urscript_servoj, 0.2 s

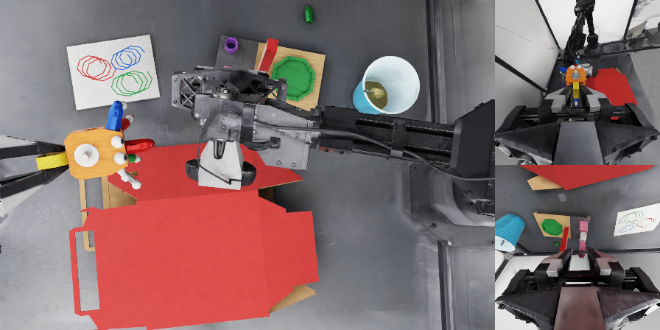R joints -10 20 -9 -25 81 -90, 166 -35 155, 39 -9 -92, 10 99 -6, 31. L joints -6 -44 32 27 43 -13, 37 151 376, 23 -87 -44, -96 -13 -24, 12. Camera 1 -9 867, 6 -7 -100, -2 -100 7
servoj([-0.1827, 0.3436, -0.1490, -0.4390, 1.4052, -1.5794]) # right
rq_move(115) # right
servoj([-0.1003, -0.7687, 0.5518, 0.4638, 0.7471, -0.2292]) # left
rq_move(202) # left

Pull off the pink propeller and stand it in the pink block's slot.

servoj([-0.2109, 0.2435, -0.1816, -0.3851, 1.4469, -1.7588]) # right
rq_move(110) # right
servoj([-0.1055, -0.7424, 0.5380, 0.4812, 0.7551, -0.2427]) # left
rq_move(255) # left
